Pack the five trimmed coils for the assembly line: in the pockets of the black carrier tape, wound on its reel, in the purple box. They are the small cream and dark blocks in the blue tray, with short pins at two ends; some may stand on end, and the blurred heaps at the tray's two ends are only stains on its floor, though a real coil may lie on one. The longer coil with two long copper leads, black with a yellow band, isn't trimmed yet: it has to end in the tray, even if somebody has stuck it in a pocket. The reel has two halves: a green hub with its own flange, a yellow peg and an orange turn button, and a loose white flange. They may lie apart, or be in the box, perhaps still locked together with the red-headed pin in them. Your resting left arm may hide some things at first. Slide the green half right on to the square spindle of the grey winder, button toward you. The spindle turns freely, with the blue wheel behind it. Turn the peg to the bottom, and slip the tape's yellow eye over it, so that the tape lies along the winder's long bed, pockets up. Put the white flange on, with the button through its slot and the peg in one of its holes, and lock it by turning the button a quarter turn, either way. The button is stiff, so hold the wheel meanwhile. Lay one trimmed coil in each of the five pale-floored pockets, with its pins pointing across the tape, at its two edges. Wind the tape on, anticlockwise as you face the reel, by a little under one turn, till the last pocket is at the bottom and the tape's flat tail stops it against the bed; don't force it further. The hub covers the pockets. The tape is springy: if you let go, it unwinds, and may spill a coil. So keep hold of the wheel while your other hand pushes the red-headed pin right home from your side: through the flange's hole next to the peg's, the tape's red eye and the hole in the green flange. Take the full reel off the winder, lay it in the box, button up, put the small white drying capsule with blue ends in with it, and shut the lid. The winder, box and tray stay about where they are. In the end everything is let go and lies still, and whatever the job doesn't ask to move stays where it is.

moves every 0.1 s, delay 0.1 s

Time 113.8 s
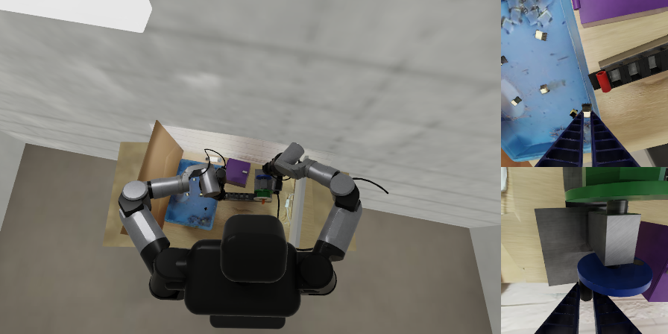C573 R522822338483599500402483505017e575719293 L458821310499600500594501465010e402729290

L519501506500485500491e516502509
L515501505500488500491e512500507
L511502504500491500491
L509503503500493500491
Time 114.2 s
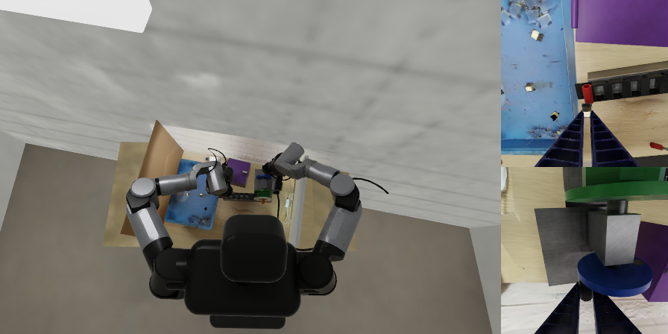C573 R522822338483599500402483505017e575719293 L464821312499600500598501483010e407731293

L507502503500494500491
L507502503500495500491
L507502503501495499491
L506501502501496499491
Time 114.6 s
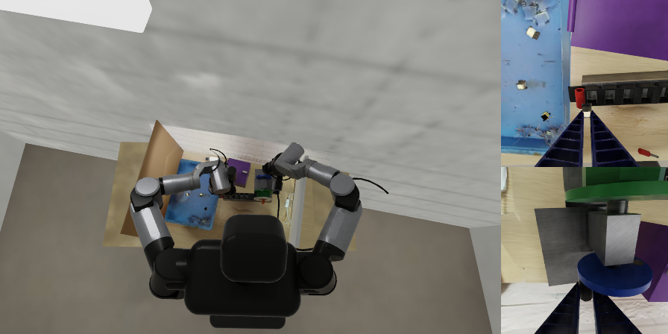C573 R522822338483599500402483505017e575719293 L467822313499600500600501491010e410732294

L506501501500496500491
L506502501500497500491
L503501502
hold
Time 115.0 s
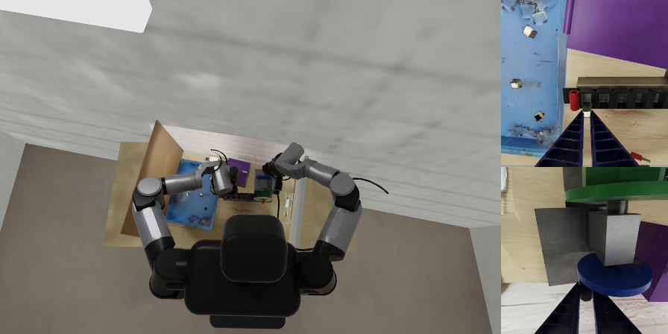C573 R522822338483599500402483505017e575719293 L468823313499600501600501495010e411733294

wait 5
L499504500
L499509501499500499491
L498511500
L498510499
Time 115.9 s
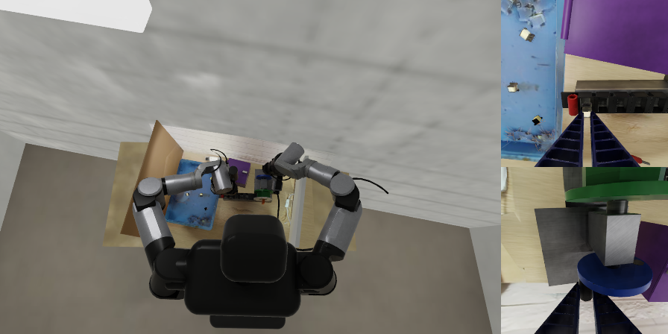C573 R522822338483599500402483505017e575719293 L469825314501600500600499495010e411734294

L499506498500500501514
L499503498499500501511
L499501499499500500508
hold
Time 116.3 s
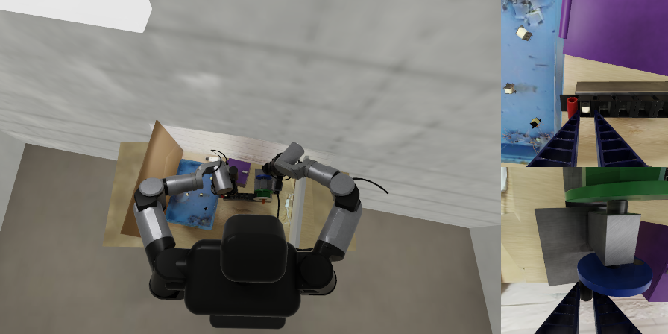C573 R522822338483599500402483505017e575719293 L469826313500600500600500495020e412734294

hold
hold
L499486499
L499470499
L501477502
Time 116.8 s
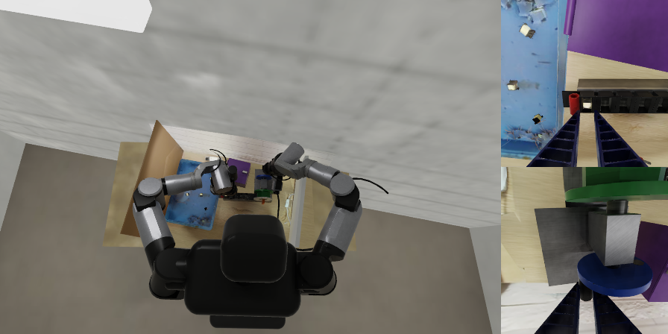C573 R522822338483599500402483505017e575719293 L468821313500600499600500495020e411733294

L501492501
hold
hold
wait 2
L485503501500501500510
